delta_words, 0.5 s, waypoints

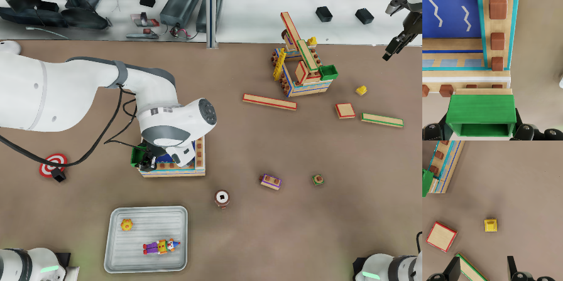R 650 683 699, 0 100 0, 81 0 58, 57. L -230 785 340, -65 76 -1, 2 0 -100, 64. Camera 904, 0 89 45, 100 -1 0

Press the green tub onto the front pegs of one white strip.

R right 1 ccw 1 open 1 L right 3 down 3 tipright 1 close 40
